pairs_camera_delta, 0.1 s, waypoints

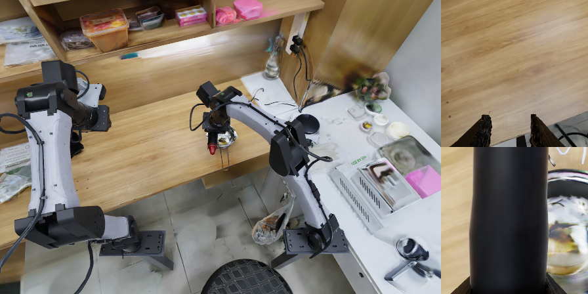R -30 -66 945, -18 31 93, 98 9 16, 34. L -345 -68 698, -1 9 100, 100 -2 1, 30. Camera 857, 0 -54 -84

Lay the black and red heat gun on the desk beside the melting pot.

R: position x=-65 y=+12 z=-29 rotation rx=+4.7 ry=-0.4 rz=+1.2 grip=-34 | L: position x=+1 y=+0 z=+0 rotation rx=+0.0 ry=-0.5 rz=-0.1 grip=+1
